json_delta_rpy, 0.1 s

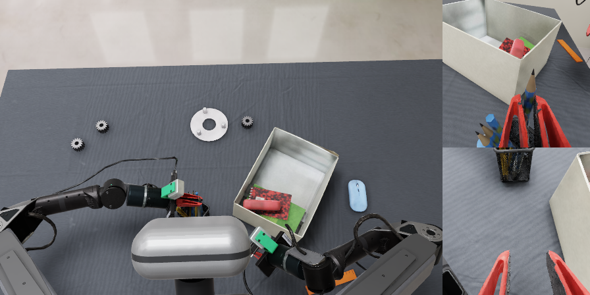R 207 -151 178, 43 48 -76, 75 -66 1, 30. L 345 13 180, -4 -94 -34, -100 1 10, 6. Camera 27 -46 1208, 43 -2 -90, -5 -100 0

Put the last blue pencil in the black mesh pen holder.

{"left": {"position": {"x": 0.6, "y": -0.3, "z": -1.0}, "grip": 0.00}}
